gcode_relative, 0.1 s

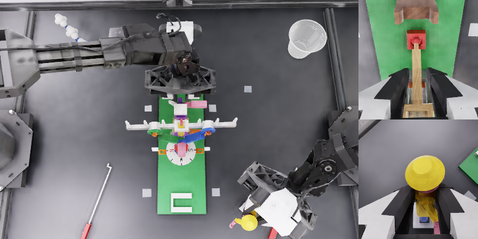R -158 -144 127, -47 47 -75, 70 72 1, 18. L 104 -4 91, -11 -1 -99, -1 -100 1, 19. Camera -156 -7 800, 29 1 -96, -1 -100 -1

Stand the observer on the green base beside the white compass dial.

T1 G91 G1 X0.4 Y8.5 Z0.5 A0.9 B0.9 C-4.2 S0.0
T2 G91 G1 X0.0 Y0.0 Z0.0 A0.0 B0.0 C0.0 S19.9
